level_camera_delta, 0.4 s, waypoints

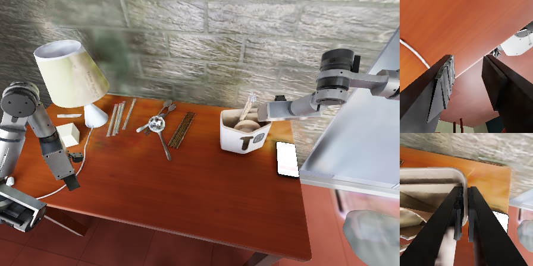R 233 453 477, -3 77 64, 100 0 4, 5. L -413 535 286, -3 97 -24, 63 -17 -76, 33. Base. Head 6 48. Camera 621, -2 74 67, 100 2 0

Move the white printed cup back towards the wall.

R494491519502502498495 L500500500500500500499 B500500499 E500500
